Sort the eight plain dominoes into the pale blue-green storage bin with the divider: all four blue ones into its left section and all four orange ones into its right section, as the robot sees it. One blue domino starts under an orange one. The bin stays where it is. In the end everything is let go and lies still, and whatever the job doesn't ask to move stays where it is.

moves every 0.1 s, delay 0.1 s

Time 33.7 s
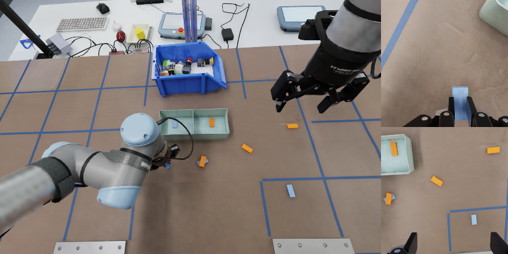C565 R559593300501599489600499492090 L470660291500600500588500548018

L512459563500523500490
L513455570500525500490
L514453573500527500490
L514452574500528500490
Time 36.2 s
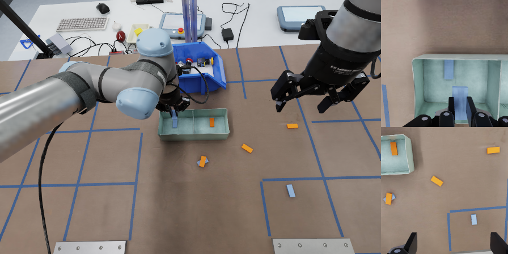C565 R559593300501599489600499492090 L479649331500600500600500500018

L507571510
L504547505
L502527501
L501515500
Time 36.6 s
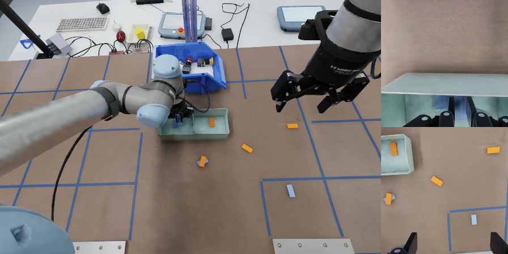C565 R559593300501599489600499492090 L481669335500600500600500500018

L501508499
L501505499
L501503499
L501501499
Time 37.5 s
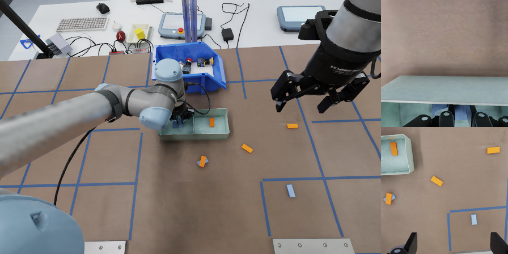C565 R559593300501599489600499492090 L481672334500600500600500500018

L499499500500500500510
L500499500500500500510
L500499500500500500510
L500486500501500500509
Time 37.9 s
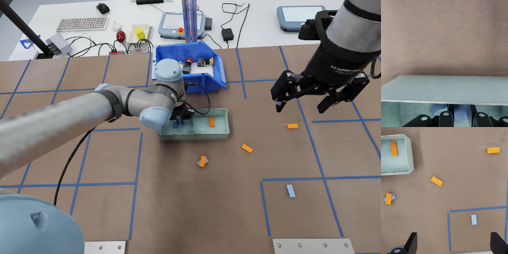C565 R559593300501599489600499492090 L481672334500600499600500500030

L500474500
L499452500
L498434500
L488423498500500500540
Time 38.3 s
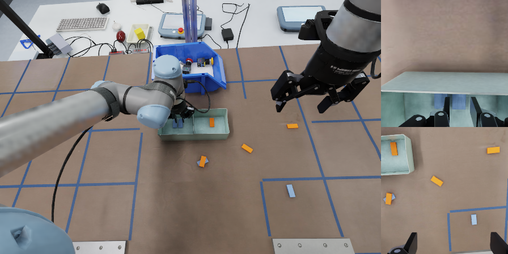C565 R559593300501599489600499492090 L481666334500600500600500500028

L478418495500500500540
L461423490500500500540
L447430486500500500540
L436437483500500500540
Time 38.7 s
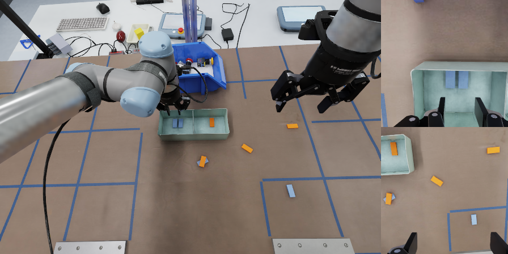C565 R559593300501599489600499492090 L474645333500600500600500500053

L429444480500500500535
L444460484500500500521
L442462483500500500521
L440462482500500500514
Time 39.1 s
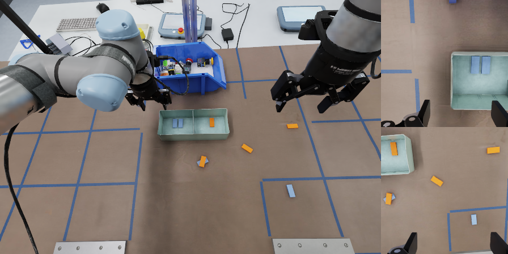C565 R559593300501599489600499492090 L459632329500600500600500500085

L434459481
L428455479
L427455479
L428455479
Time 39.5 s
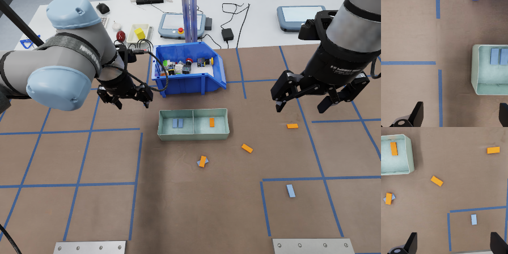C565 R559593300501599489600499492090 L443622324500600500600500500088

L436460481
L444465484
L458474488
L469481491
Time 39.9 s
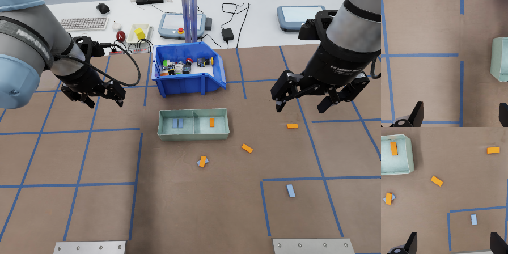C565 R559593300501599489600499492090 L429613320500600500600500500088

L480488495
L488492498
L494496499
L497498500
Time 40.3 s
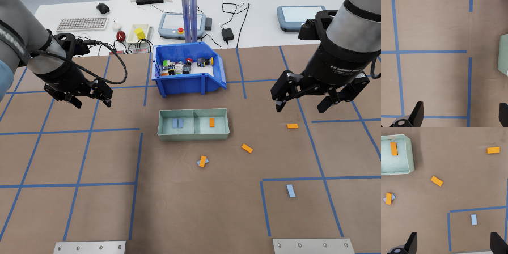C565 R559593300501599489600499492090 L424610318500600500600500500088

L498499501
L499499501
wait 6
R501503502500501500500
R505510509500506500500
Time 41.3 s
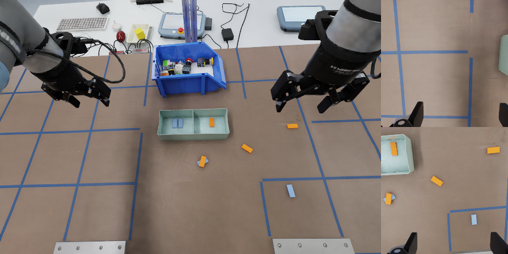C565 R559593300501599489600499492090 L423609319500600500600500500088

R510522519501512499500
R518537530501521498500
R526552540502529498500
R534566547503536497500
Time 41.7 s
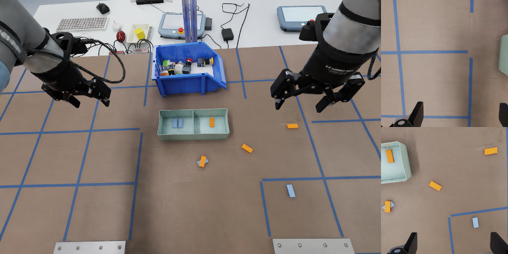C565 R561599305500599490598498481090 L423610319500600500600500500088

R542579551503543497500
R549589552503548497500
R555597550503552497500
R560602544504555497500
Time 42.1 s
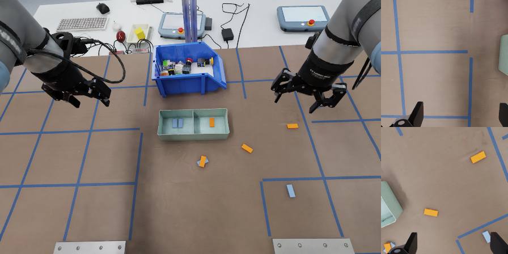C565 R572618317499600492585496447090 L423610319500600500600500500088

R562605537504556497500
R562604529504556497500
R560600521503554498500
R556593513503551498500
